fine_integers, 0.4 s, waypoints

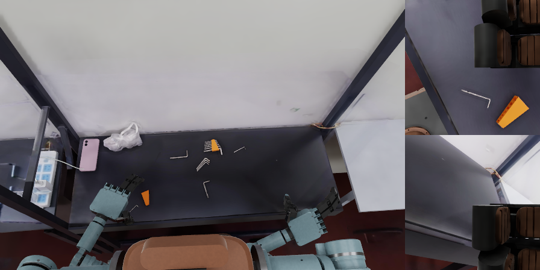R 271 -422 132, 76 0 -64, -1 100 -1, 145, tips -79 -43 124, -126 -204 92, -101 -217 86, -14 -82 62, 6 -92 53. L 292 238 70, -13 -2 -99, 99 -3 -13, 147, tips -81 47 121, -118 210 87, -92 222 82, -12 82 61, 8 92 53. Camera -28 -20 1284, 45 -3 -89, -5 -100 1
27065,-42246,13228,-122,22711,-94,14462,-7871,-4279,12362,-12551,-20401,9151,-10061,-21717,8598,-1425,-8186,6162,551,-9168,5270,29213,23755,7005,-21987,-21345,1619,14654,-8103,4689,12080,-11786,21004,8718,-9205,22170,8241,-1210,8245,6101,819,9190,5292

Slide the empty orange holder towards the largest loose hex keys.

26866,-42344,13030,-114,22718,-96,14471,-7872,-4271,12364,-12551,-20401,9151,-10061,-21717,8598,-1425,-8186,6162,552,-9168,5270,26659,22343,5570,-22560,-19689,1740,14671,-8075,4701,12075,-11809,21042,8675,-9224,22203,8203,-1210,8246,6101,819,9189,5288
